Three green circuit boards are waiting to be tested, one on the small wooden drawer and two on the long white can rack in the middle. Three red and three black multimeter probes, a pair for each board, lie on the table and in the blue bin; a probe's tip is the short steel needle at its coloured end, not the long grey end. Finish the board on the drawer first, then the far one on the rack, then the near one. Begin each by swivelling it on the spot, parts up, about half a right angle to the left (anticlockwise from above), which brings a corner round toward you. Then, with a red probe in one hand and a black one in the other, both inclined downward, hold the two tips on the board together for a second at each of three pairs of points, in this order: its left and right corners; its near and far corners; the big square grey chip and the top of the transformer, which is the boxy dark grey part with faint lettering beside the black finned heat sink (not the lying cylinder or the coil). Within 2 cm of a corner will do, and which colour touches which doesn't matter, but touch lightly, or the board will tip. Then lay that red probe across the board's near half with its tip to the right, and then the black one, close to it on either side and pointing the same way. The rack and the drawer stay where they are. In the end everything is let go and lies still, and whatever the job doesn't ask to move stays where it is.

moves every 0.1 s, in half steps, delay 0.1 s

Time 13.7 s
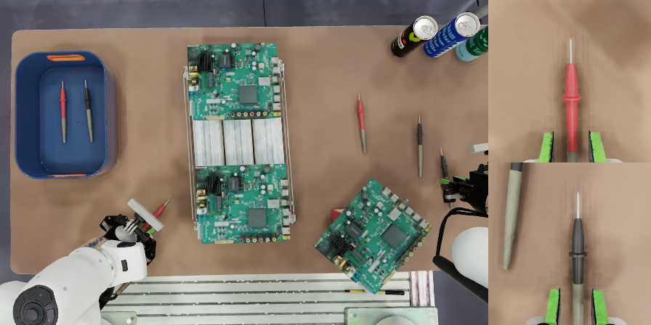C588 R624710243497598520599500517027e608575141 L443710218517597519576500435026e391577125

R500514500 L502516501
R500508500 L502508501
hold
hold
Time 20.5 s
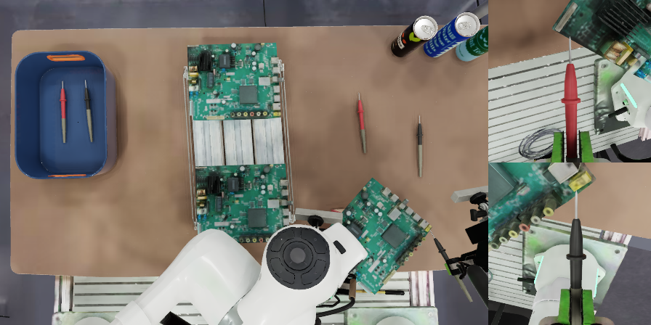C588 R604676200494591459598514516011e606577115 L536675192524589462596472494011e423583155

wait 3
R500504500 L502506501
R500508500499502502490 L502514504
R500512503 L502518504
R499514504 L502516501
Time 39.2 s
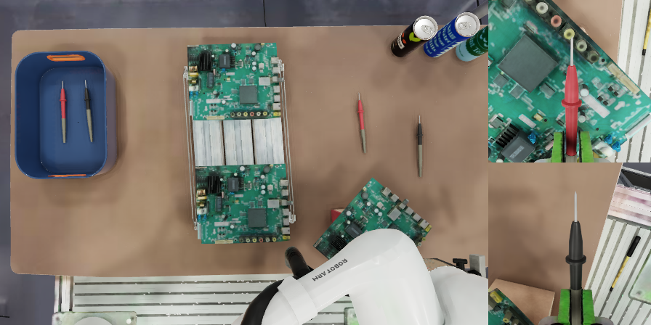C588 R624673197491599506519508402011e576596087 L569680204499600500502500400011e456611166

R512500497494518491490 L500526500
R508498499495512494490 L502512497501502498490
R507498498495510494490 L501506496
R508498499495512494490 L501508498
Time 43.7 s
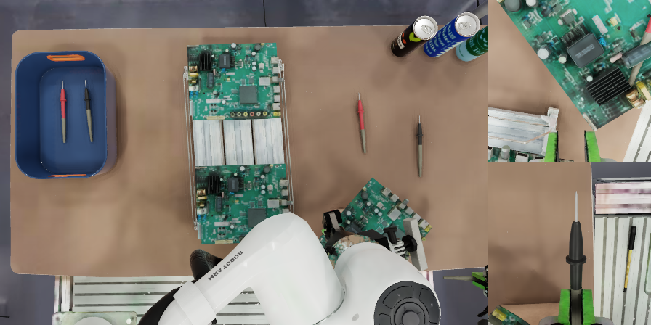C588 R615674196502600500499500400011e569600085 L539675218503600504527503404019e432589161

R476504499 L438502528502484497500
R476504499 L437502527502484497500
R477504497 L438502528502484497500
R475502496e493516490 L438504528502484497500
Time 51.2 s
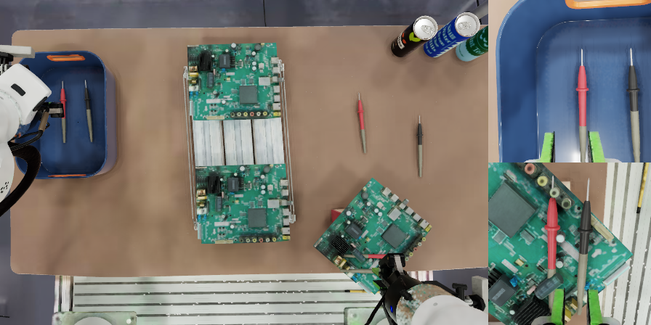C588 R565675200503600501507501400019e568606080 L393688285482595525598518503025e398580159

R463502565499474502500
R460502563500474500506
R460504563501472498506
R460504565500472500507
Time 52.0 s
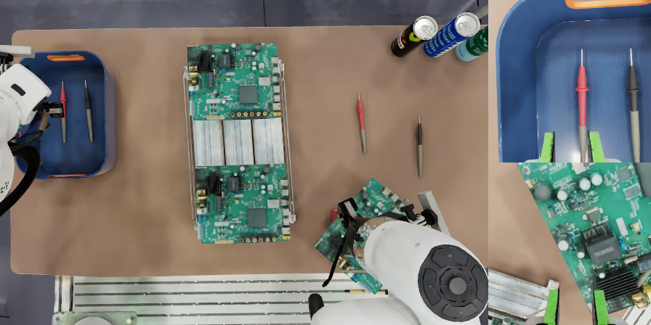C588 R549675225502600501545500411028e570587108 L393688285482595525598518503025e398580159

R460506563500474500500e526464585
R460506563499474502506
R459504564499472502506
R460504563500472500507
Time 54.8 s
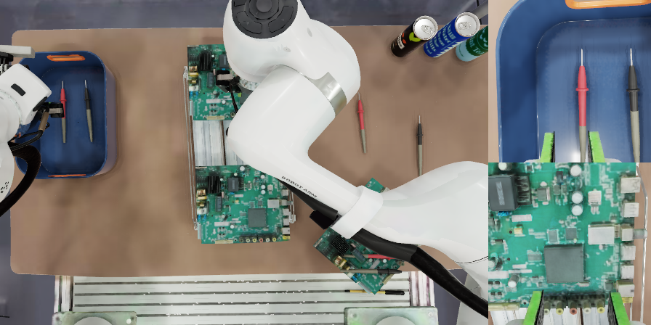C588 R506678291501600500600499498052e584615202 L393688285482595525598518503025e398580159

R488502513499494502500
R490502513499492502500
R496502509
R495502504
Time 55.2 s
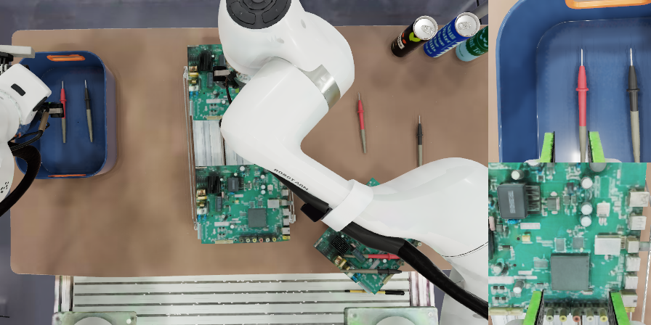C588 R504678293501600500600499502052e582617202 L393688285482595525598518503025e398580159

R496502499
hold
hold
R496522499
R495540496
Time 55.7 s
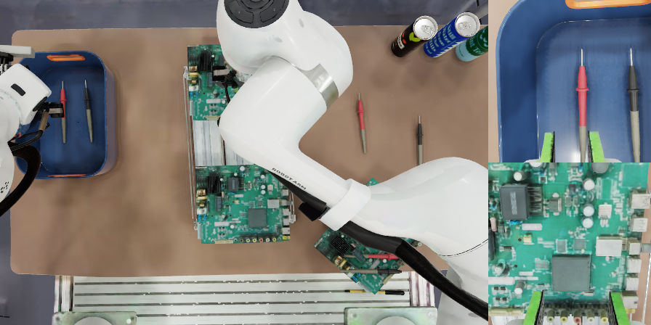C588 R504679293501600500600499503052e581618203 L393688285482595525598518503025e398580159

R495538496
R498528499
R498518499
R497524498
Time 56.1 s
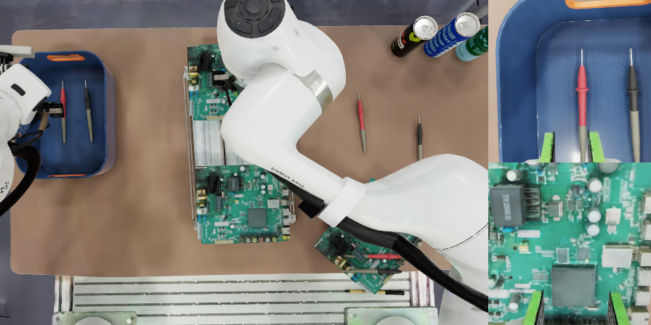C588 R503685292500600500600500503052e583619204 L393688285482595525598518503025e398580159

R498522499
R500516500
R500512500
R498514499
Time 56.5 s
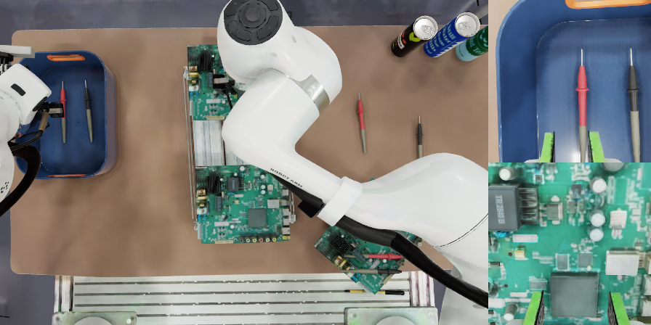C588 R503689292500600500600500503052e583619204 L393688285482595525598518503025e398580159

R497516500
R499516502
R499510502
hold
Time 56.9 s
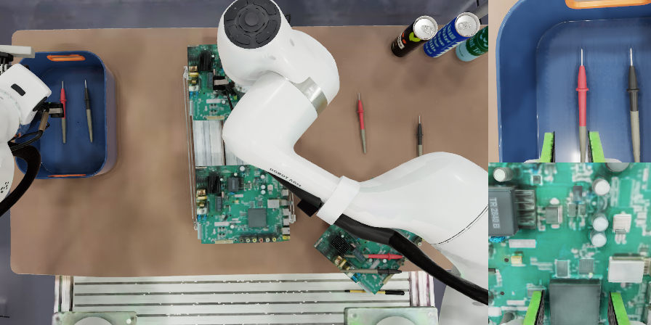C588 R503692292500600500600500503052e584619204 L393688285482595525598518503025e398580159

hold
hold
R500500500500498500460
R501500498500500500460
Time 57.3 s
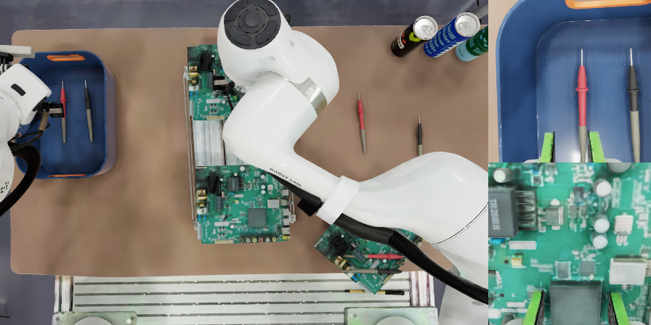C588 R503692292500600500600500503049e584620204 L393688285482595525598518503025e398580159

R500500500500500500460
R501500498500500500461
R500500500500498500462
R500500500500500500462
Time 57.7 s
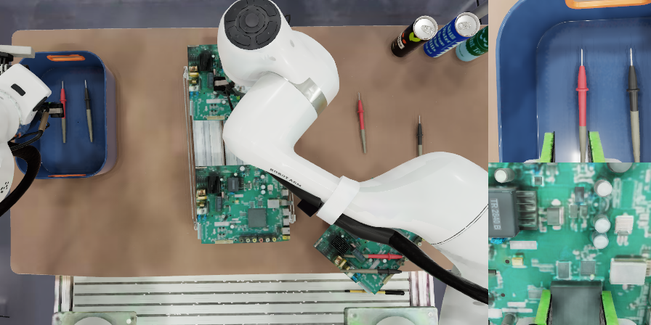C588 R503692292500600500600500503038e584619204 L393688285482595525598518503025e398580159

R500500500500500500462
hold
hold
hold
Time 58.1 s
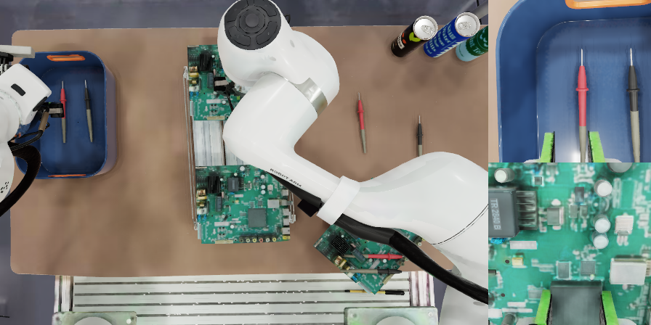C588 R503692292500600500600500503038e584619204 L393688285482595525598518503025e398580159

hold
R502498501500494500490
R503494502500490500490
R507494508500476500490
R510494513500462500490
R508496516499460502490
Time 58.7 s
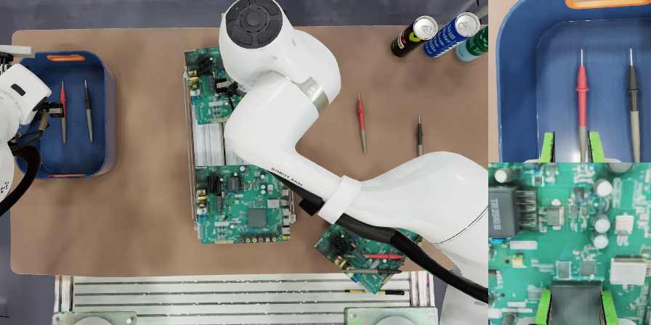C588 R504691293501600500598499520038e584620205 L393688285482595525598518503025e398580159

R505498516499460502490
R502498517500460500490
R502494517500460500490
R501496516500460500490
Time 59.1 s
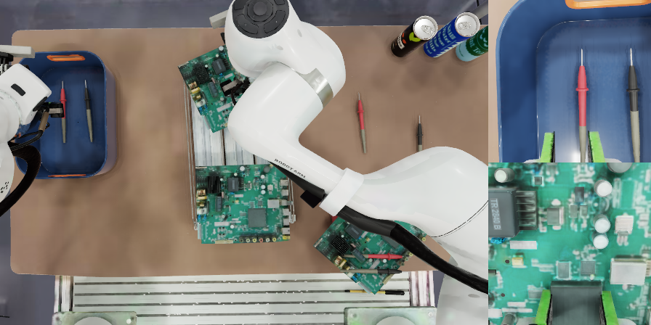C588 R506691296500600500588500548038e583622206 L393688285482595525598518503025e398580159

R502496517500462500490
R501498516500468500490
R498498513499470502490
R497500510499478502490
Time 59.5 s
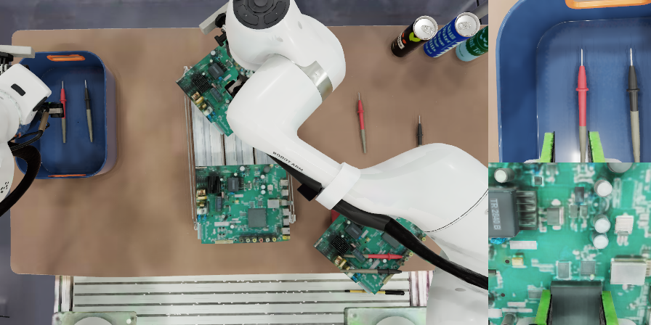C588 R506692299500600500573500568038e581625206 L393688285482595525598518503025e398580159

R498502509500486500490
R498502503500492500490
hold
hold
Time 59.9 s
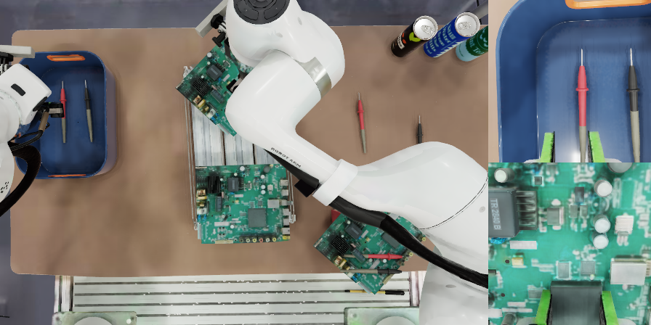C588 R506692300500600500569500573038e580627207 L393688285482595525598518503025e398580159

hold
R500500500500500500514
R500500500500500500513
R500500500500500500513
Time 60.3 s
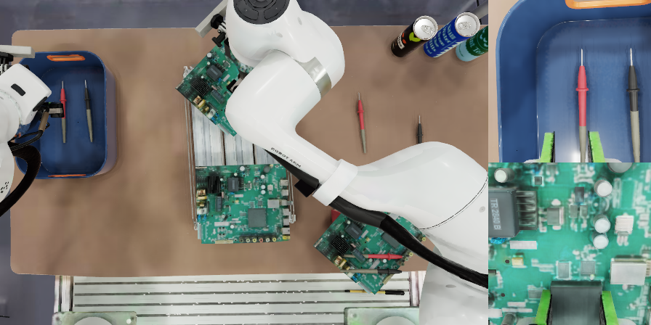C588 R506692300500600500569500573044e580627207 L393688285482595525598518503025e398580159

R500500500500500500507
hold
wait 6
R503456500
R504412498
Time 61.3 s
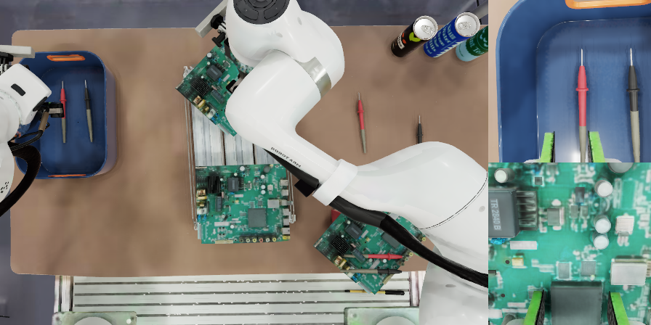C588 R506690300500600500569500573051e581625206 L393688285482595525598518503025e398580159

R530412487500506500500
R549452475502512501500
R557494481500512503500
R560502478502512504495
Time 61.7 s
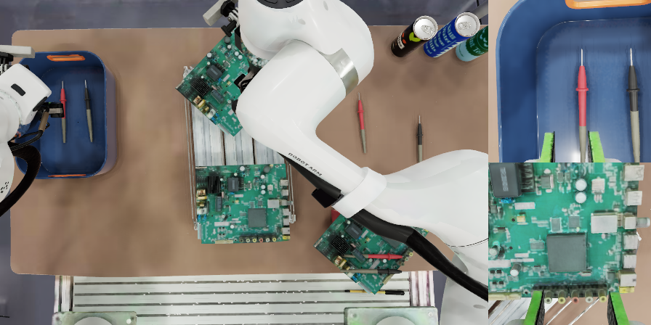C588 R515677298499600501573500568051e587616203 L393688285482595525598518503025e398580159

R553498473503514502495
R556506470503514502500
R566506472504514505500e561436453
R565506474504516505500e549438449
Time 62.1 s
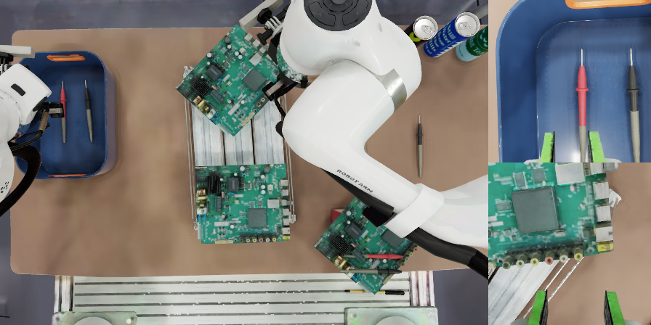C588 R527677293497600503580501560046e601605197 L393688285482595525598518503025e398580159

R559504472504514501500
R561504473503514502500
R562506474502516504500
R567506475503514502500
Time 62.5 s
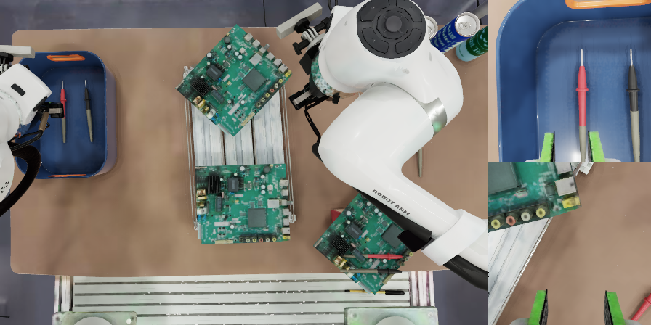C588 R540677288496600505586500551046e609595187 L393688285482595525598518503025e398580159

R562504472504514501493
R559502472503516502493
R562504474503514502495
R564504476505514504500e490460434
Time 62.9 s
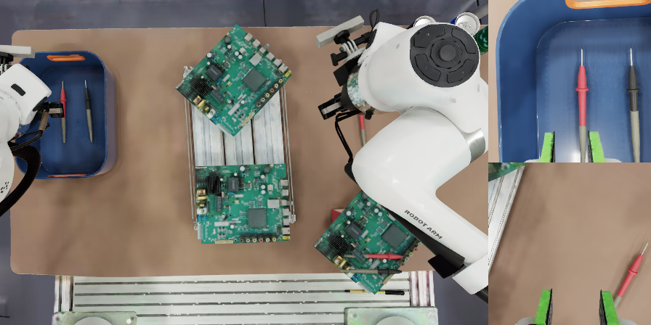C588 R553678284497600508591500542039e612587176 L393688285482595525598518503025e398580159

R562504472505516504500e476460429
R563502473504514501500
R562504474503514502495
R563504477503516502495
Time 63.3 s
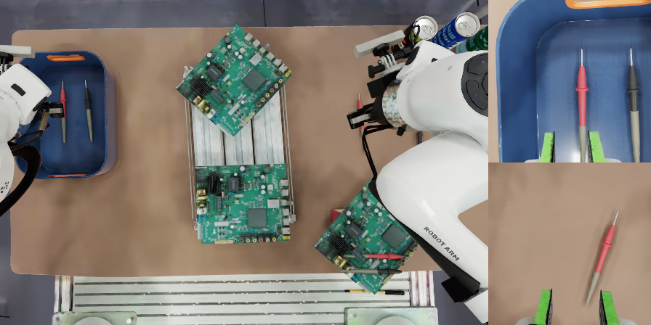C588 R565678278496599511595500533039e607581163 L393688285482595525598518503025e398580159

R565504477504514501495
R559502475504514501500
R562502474506516502500
R564502478506514502500
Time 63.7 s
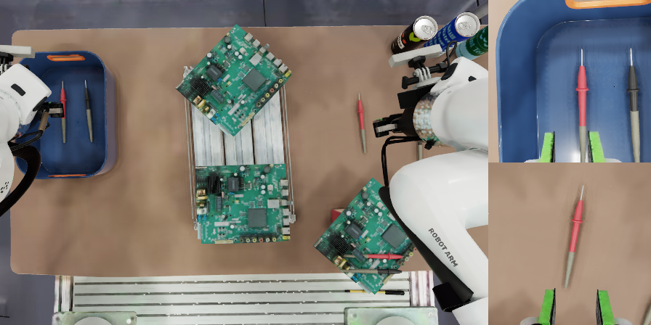C588 R578679273497599514598500522034e594577152 L393688285482595525598518503025e398580159

R561502479506514502500e462500464
R564502478505516504500e483500472
R569500479504514501500
R564502476504514501493
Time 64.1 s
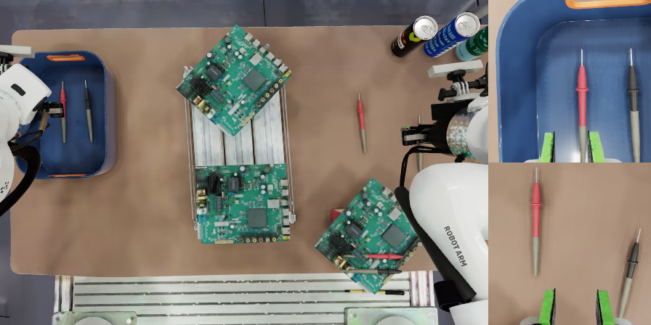C588 R592679269498599517599500512034e585578145 L393688285482595525598518503025e398580159

R561504476506516499493
R564506478507514500495
R555524481504512501500
R545540484504510501500
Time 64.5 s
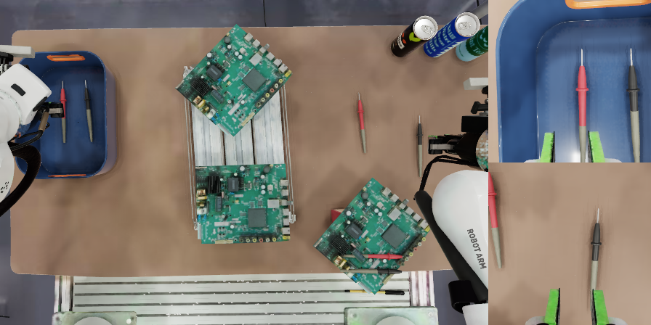C588 R603682264500598519600500503027e582578142 L393688285482595525598518503025e398580159

R540546487504510501500
R522524497504506501500
R509520502
R502522504
